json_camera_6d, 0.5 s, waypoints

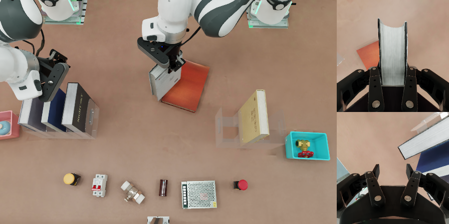R -362 -133 844, 16 -7 98, -53 84 14, 59. L -8 -167 909, -9 41 91, -73 -64 22, 41. Camera 1045, 0 -31 -95
{"right": {"position": [-0.362, -0.133, 0.844], "rotation": [0.832, 0.546, -0.097, -0.531, 0.835, 0.143], "gripper": 0.059}, "left": {"position": [-0.008, -0.167, 0.909], "rotation": [-0.672, 0.645, -0.363, -0.734, -0.643, 0.217], "gripper": 0.041}}

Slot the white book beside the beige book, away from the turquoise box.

{"right": {"position": [-0.362, -0.132, 0.843], "rotation": [0.832, 0.546, -0.097, -0.531, 0.835, 0.143], "gripper": 0.060}, "left": {"position": [0.099, -0.177, 0.898], "rotation": [-0.429, 0.793, -0.432, -0.901, -0.412, 0.139], "gripper": 0.001}}
